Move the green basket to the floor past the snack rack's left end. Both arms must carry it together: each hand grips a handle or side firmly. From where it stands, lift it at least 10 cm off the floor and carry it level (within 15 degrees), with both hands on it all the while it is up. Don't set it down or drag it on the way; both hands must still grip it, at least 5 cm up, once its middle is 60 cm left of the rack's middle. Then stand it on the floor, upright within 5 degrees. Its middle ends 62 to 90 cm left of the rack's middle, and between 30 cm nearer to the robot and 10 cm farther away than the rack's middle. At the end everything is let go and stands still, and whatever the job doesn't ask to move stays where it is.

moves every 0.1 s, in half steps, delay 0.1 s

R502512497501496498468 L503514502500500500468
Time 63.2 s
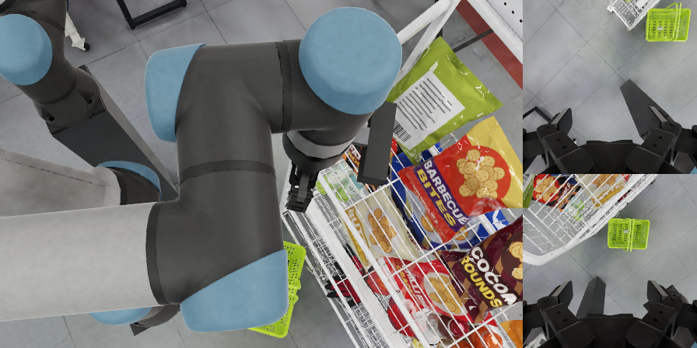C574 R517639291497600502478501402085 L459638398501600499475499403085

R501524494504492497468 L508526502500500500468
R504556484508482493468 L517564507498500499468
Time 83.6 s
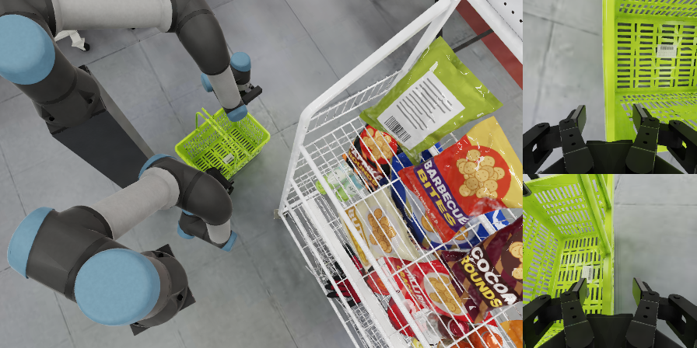C574 R467887362535575556567522430063 L479888441495599486428487432062

R519406495 L515404510
R519406495 L513406510
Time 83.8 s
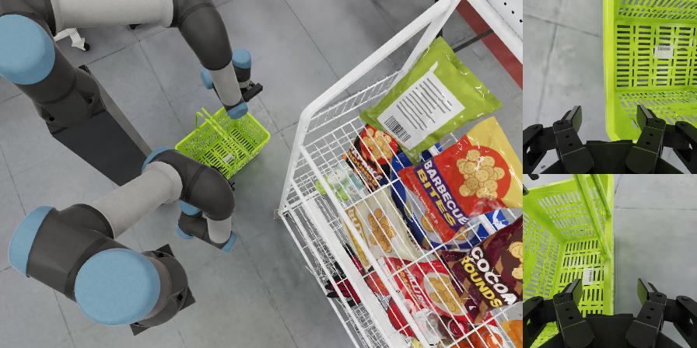C574 R468882361535575556567522430064 L480883442495599486428486432063

R516420495 L511420509
R515436497 L510436508
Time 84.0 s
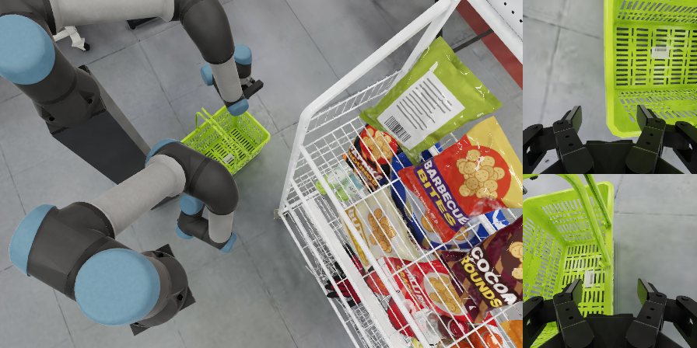C574 R469876360535575557567522430064 L480877442494599486428486432063

R512456500 L509454505
R510470503 L507470504
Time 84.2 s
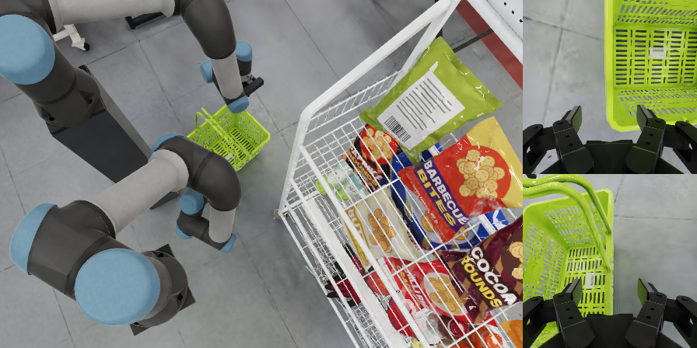C574 R470873360535575557567522430064 L481874443494599486428486432063

R506482506 L507482504
R506488506 L505488503
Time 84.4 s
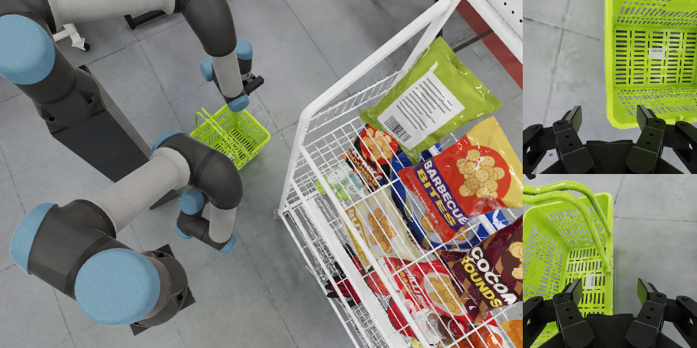C574 R470872359535575557567522430064 L481873443494599486428486432063

R505490507 L505492503
R505492507 L503492502
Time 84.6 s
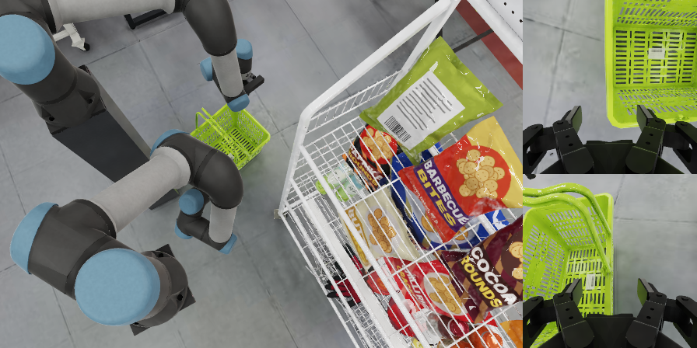C574 R470872360535575557567522430064 L481873443495599486428486432063

R505494507 L503496502
R504496505
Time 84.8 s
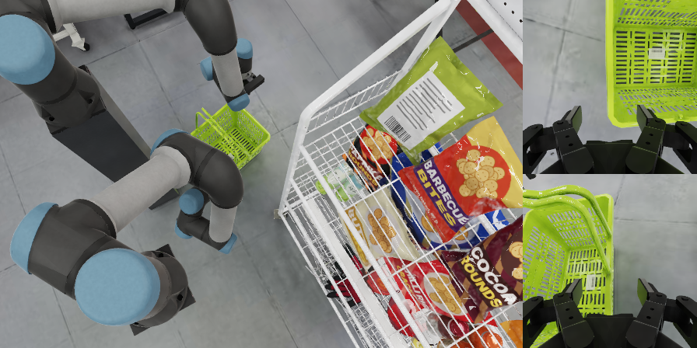C574 R470871360535575557568522430064 L481872443495599486428487432063

R503498504
hold
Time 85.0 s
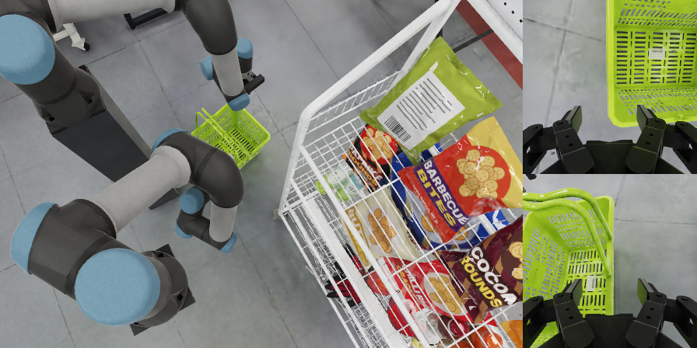C574 R470871360535574557568522430064 L481872443495599486428487432063

hold
hold
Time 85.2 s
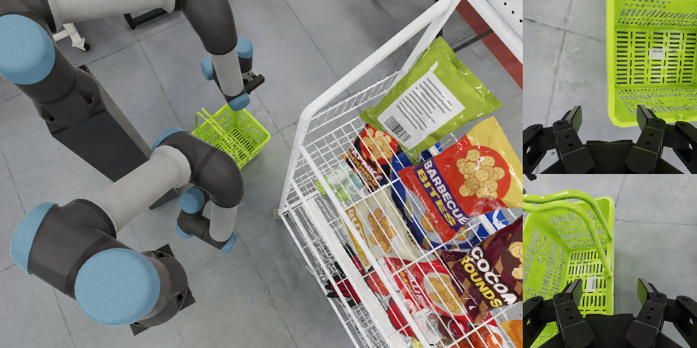C574 R471871361535574557568522430064 L482872443495599486428487432063

hold
hold
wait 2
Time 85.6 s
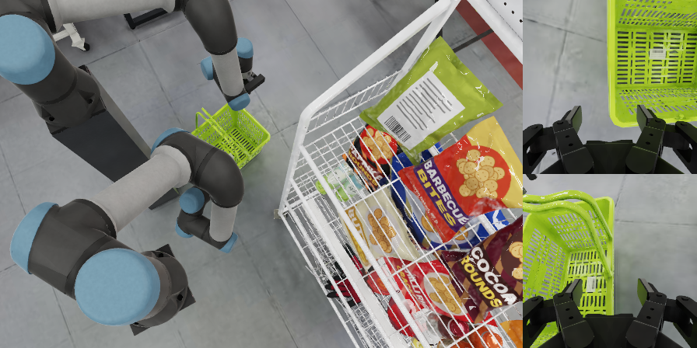C574 R471871361535574557568522430064 L482872443495599486428487432063

L497502496
L497502496
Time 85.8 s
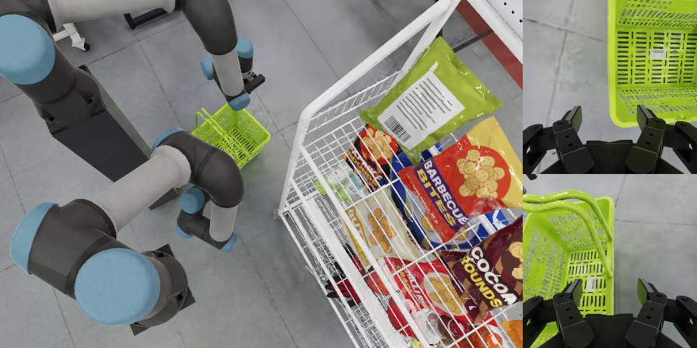C574 R471871361535574557568522430064 L482872443495599486428487432063

L497502498
L497502498
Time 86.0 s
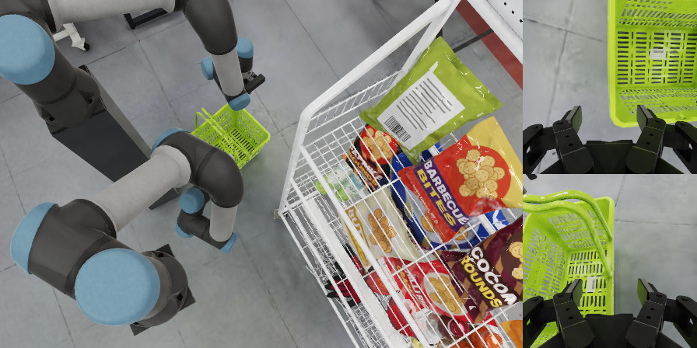C574 R471871361535574557568522430064 L482872443495599486428487432063

L497502498
L497502498
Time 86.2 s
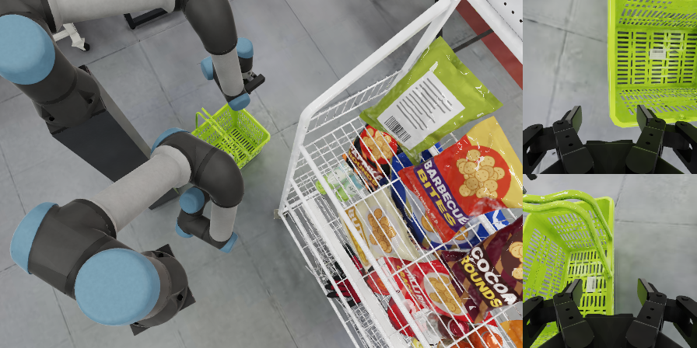C574 R471871361535574557568522430064 L482872443495599486428487432063

hold
hold
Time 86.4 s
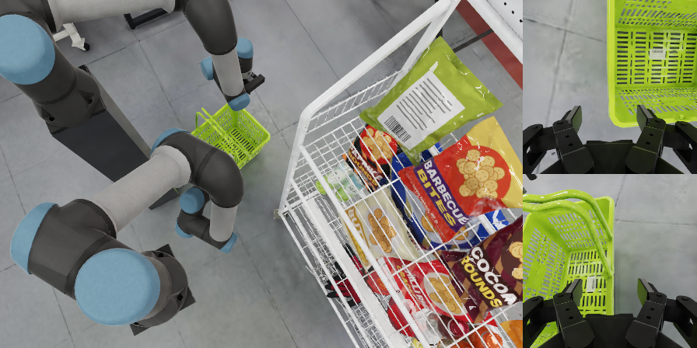C574 R470871361535574557568522430064 L482872443495599486428487432063

hold
hold
